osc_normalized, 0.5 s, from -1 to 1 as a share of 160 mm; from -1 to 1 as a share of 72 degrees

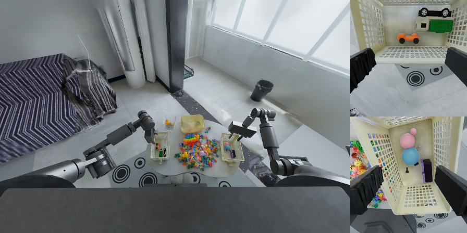R 542 -481 165, -7 11 -99, -33 -94 -8, 61. L 542 171 178, 1 -9 -100, -100 -7 -1, 81. Base. Camera 62 -2 1029, 64 0 -77, 0 -100 0

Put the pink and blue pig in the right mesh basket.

[0.008, -0.010, 0.077, 0.000, -0.002, -0.001, -0.25, 0.000, 0.000, 0.000, 0.000, 0.000, 0.000, -0.66, 0.000, 0.000, 0.000]
